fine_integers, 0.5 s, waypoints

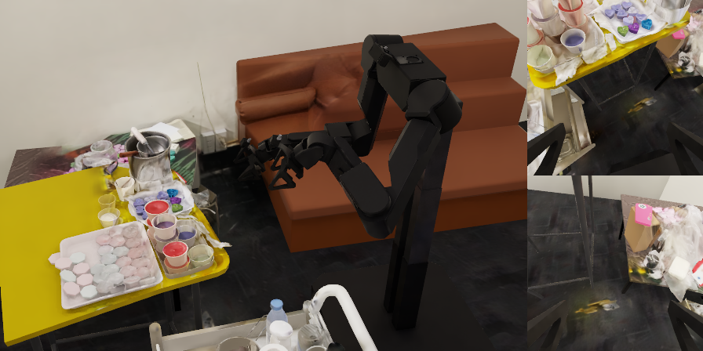R 602 -267 -58, 83 -9 -56, -2 -99 13, 99. L 558 129 170, 71 -19 -68, -26 -96 0, 99. Base. Camera 887 1614 1216, -16 -81 -56, -98 20 0
60187,-26722,-5761,26681,651,14151,9912,55805,12903,17017,27609,-3707,12051,9933,0,0,0

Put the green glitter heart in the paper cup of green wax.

60186,-26730,-5761,26681,655,14133,9912,55798,12905,17000,27591,-3683,12071,9918,2435,-95,-196
